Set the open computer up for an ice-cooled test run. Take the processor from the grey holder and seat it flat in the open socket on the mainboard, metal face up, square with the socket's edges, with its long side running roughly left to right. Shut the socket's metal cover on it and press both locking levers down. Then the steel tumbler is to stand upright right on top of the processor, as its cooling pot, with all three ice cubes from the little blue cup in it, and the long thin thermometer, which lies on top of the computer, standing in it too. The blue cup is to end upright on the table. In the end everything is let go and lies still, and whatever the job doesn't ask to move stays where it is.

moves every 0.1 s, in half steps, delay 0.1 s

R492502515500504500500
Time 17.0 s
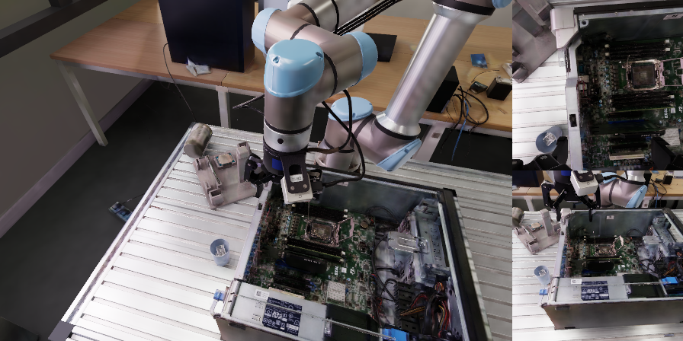C547 R513625343501600502594500467088

R485506530500508500500
R474510555500512500500
R470512567500514500500
R457516594498520501488
R448520610499526503488
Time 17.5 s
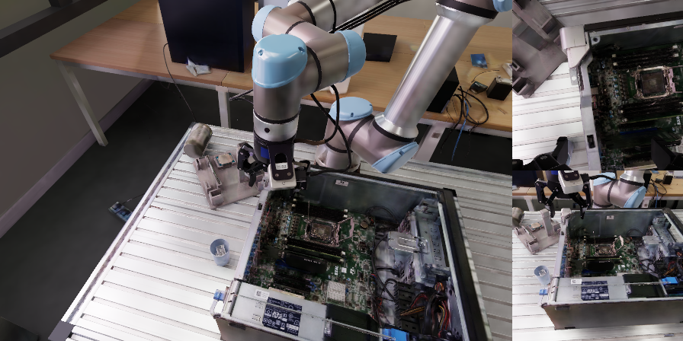C547 R508627354501600502591500460088

R440522623499528503488
R440522623500528500500
R440522625500528500492
R442522624500528500492
R443522626499528503493
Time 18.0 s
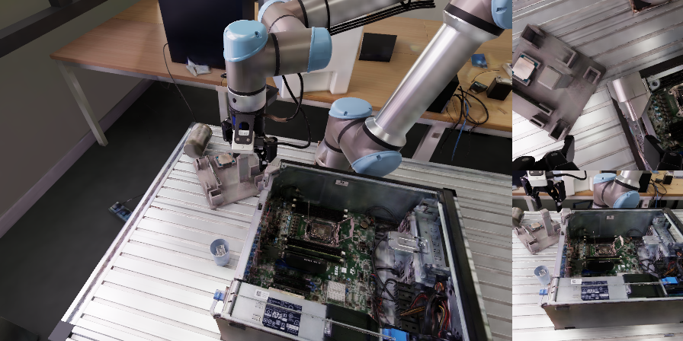C547 R495633382501600501580500440072

R441522627498528501500
R440522625498530501491
R440524625500528500490
R443534622501530502490
R445544619500530500500
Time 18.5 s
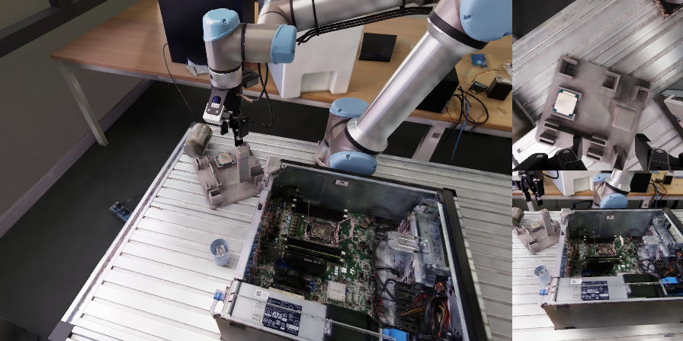C547 R481638411501600500564500423059

R457578594500534500500
R466604570500534500500
R485612532500530500500
R494602515498524501500
R502572499498514501500
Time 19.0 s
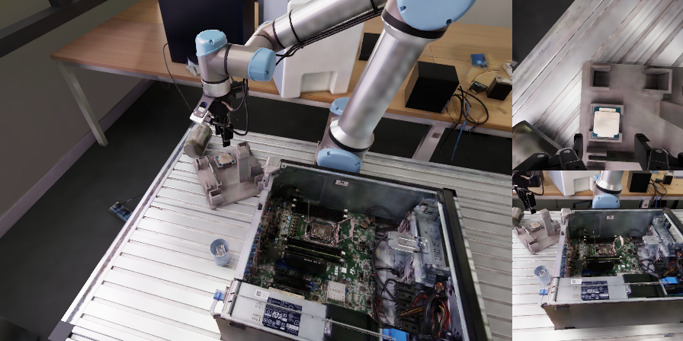C547 R473658428500600500543500410058

R500550500500510500500
R498520501
R500510500
hold
hold
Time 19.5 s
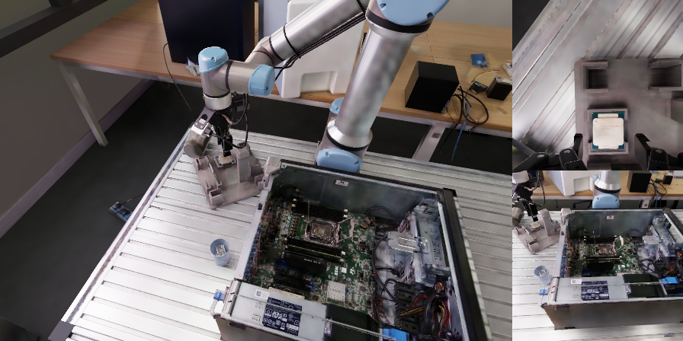C547 R473666428501600500538500407058

R499508498
R497518497
R498536494500498500500
R498546494
R499544496
R500536500
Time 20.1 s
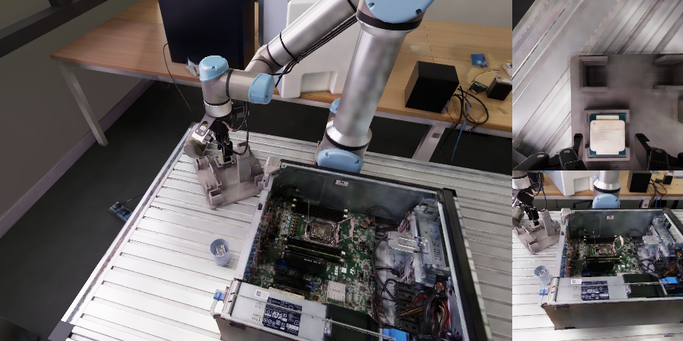C547 R473672427500600500539500408058

R500522500
R500514500
R500506500
hold
R500500500500500500480
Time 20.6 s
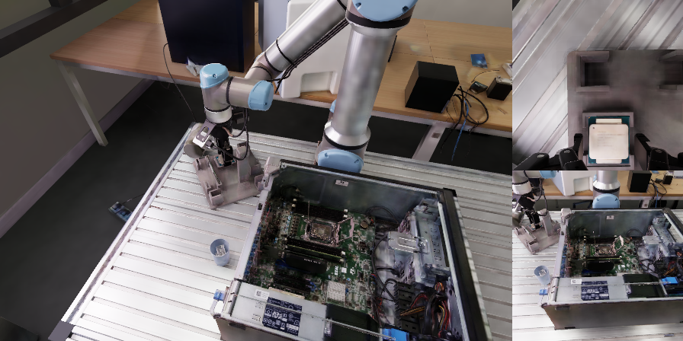C547 R473677427500600500539500408058

R500500500500500500480
R500500500500500500480
R500500500500500500495
R500500500500500500495
R500500500500500500495
R500486500
R500472500500502500490
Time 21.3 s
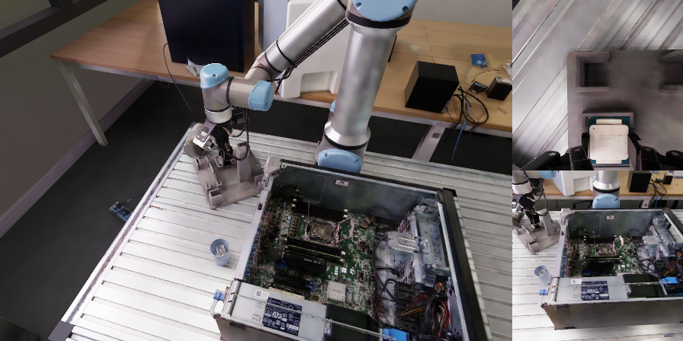C547 R473677427501600500539500408043

R498434501501508502490
R498408501501512502490
R498374501501514502490
R502362499500514500490
R518358484500518500490
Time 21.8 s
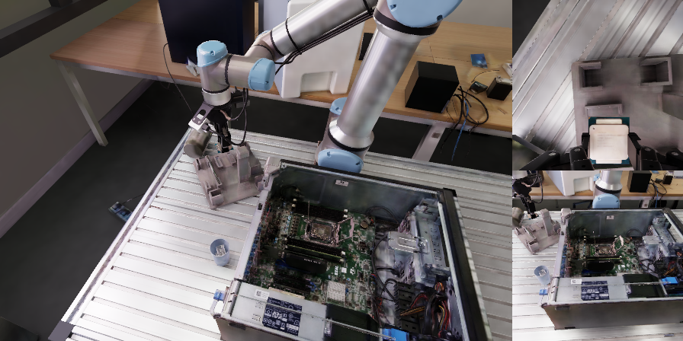C547 R473658427500600500532500405043

R534364468500520500490
R563398437501520502490
R580426419501518502490
R598464400500518500490
R601478397500516500490
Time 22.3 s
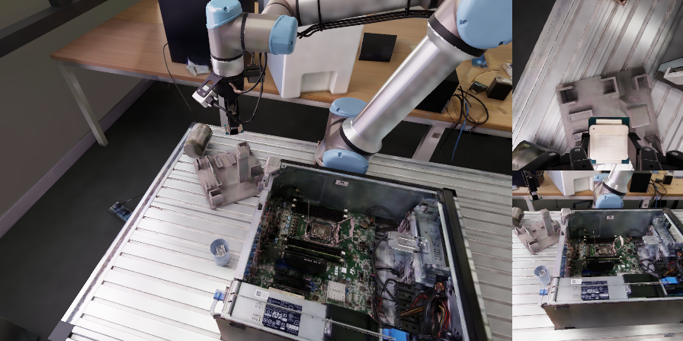C547 R487633412500600500516500401043

R605490396498516501490
R605488396498516501490
R605488398500516500490
R606490395500516500490
R607490397500514500490
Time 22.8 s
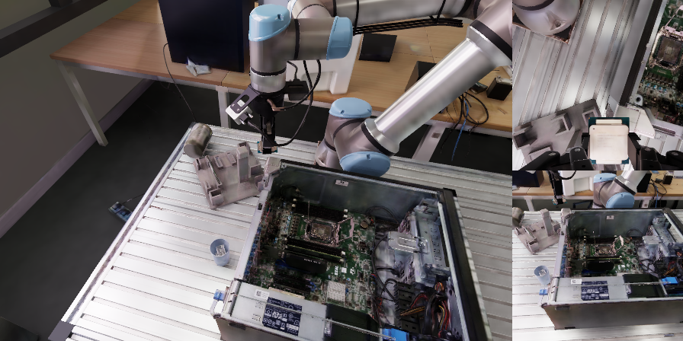C547 R511630388500600500503500400043

R605490396500516500490
R605492396500516500490
R603494396500516500490
R596524403500518500490
R590550409500520500490
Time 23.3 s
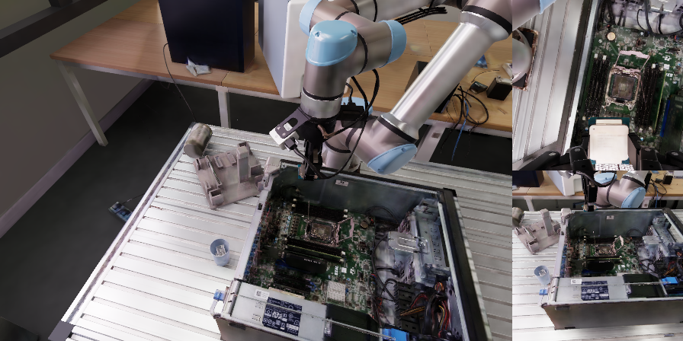C547 R535630364500600500490500400043

R560600440500520500490
R535626467500518500490
R510640491500516500490
R505632496500516500490
R500610500500510500490
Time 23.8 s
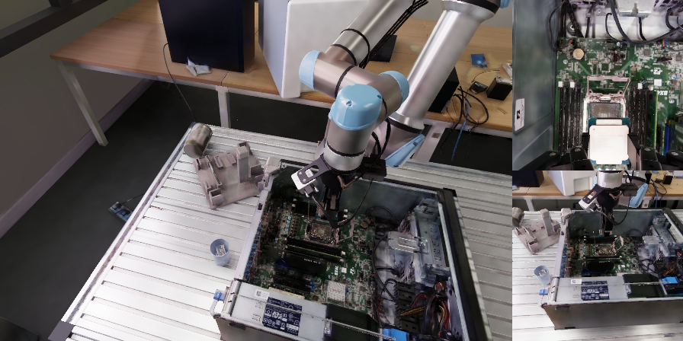C547 R544657356500600500476500403043

R501590502
R500560500
R500546500
R500522500
R500510500
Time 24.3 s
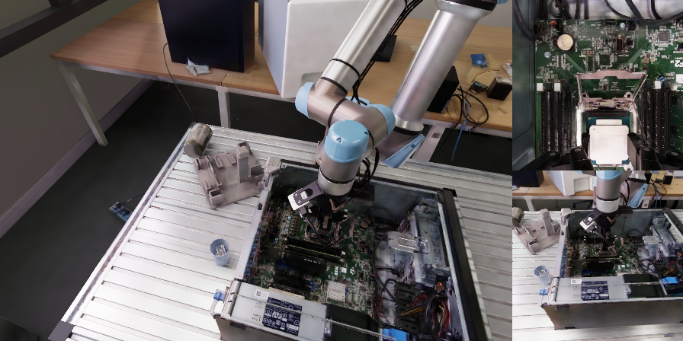C547 R544671356500600500474500403043

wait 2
R500504500
R500508500
R501512502
R501512502
R501510502
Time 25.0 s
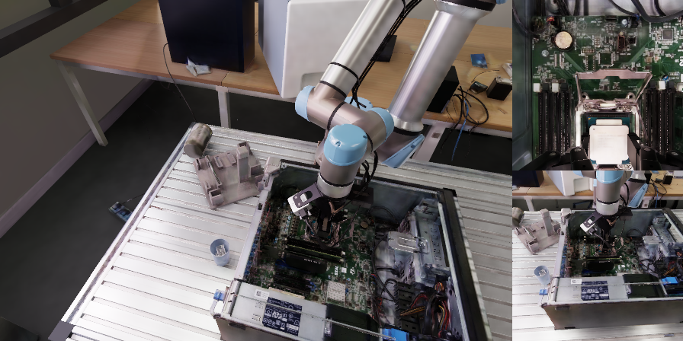C547 R544673356500600500474500403043

R500508500
R500506500
R500506500
hold
hold
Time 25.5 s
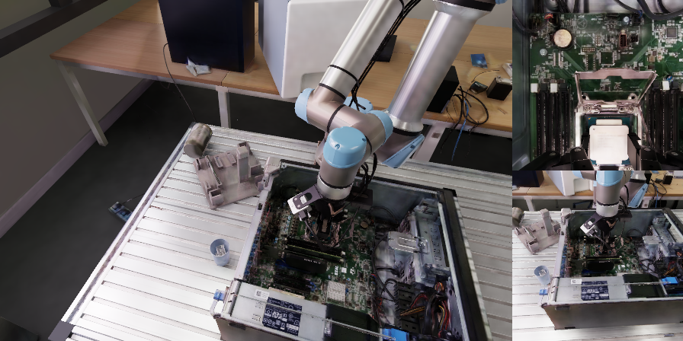C547 R544674356500600500474500403043

hold
R499500498
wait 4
R500500500500500500514
hold
hold
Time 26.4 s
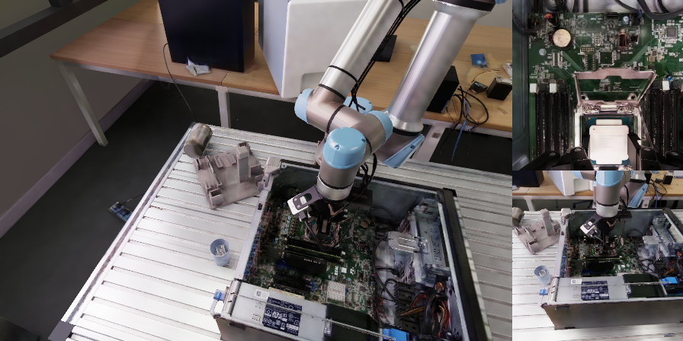C547 R544675356500600500474500403046

R500500500500500500496
R499498496498500501491
R499498496498500501491
hold
hold
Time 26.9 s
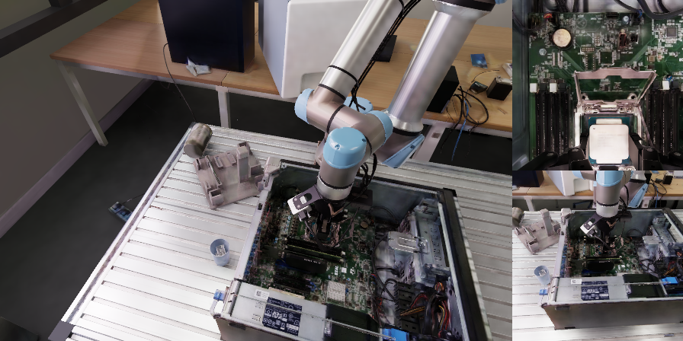C547 R544675356500600500474500403046

hold
R500492500
R500482500
R504456499
R510438499
R533416491
R553408487
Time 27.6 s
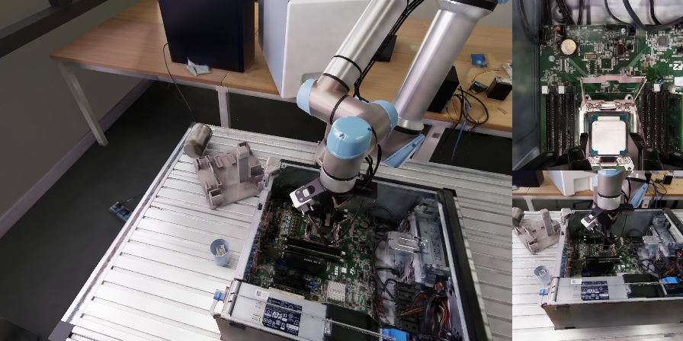C547 R545666356500600500474500403046

R585432476
R604464472
R593512476
R564534483
R525546494
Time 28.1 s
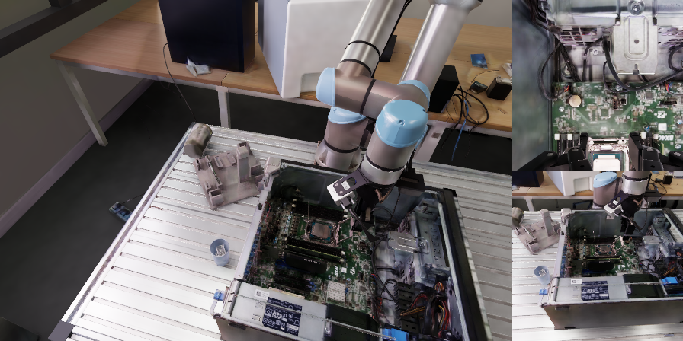C547 R565658351500600500474500403046

R509536497
R498520501
R500508500
hold
hold
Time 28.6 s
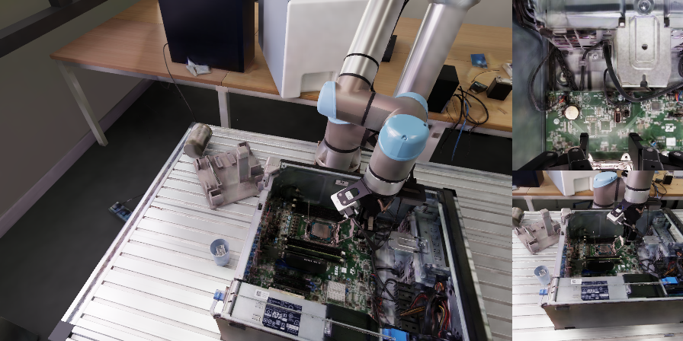C547 R566663351500600500474500403046

R489498504
R477498506
R463492510
R458488512
R454488513
R451492512
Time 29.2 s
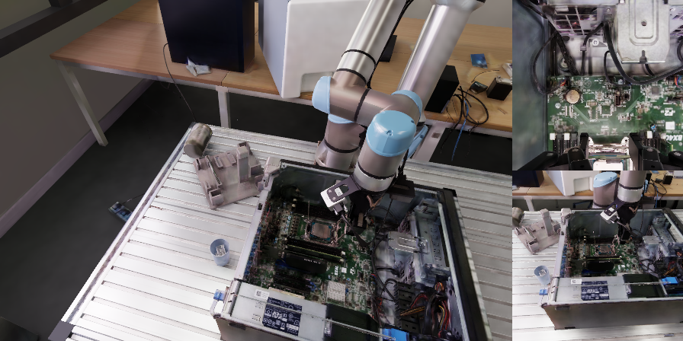C547 R559661353500600500474500403046

R451500512
R452508514
R460514511
R467516509
R482510504
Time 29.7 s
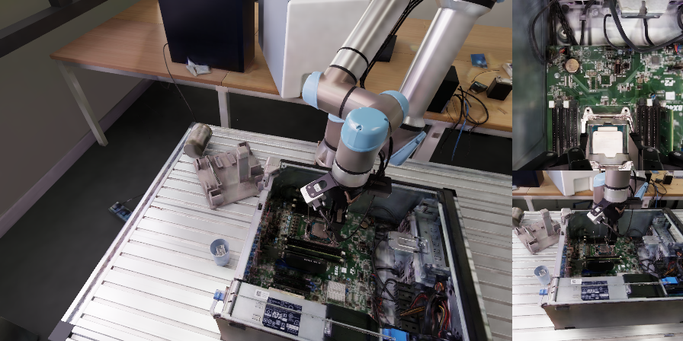C547 R549662355500600500474500403046

R494504502
hold
hold
hold
R498490501
R498480501
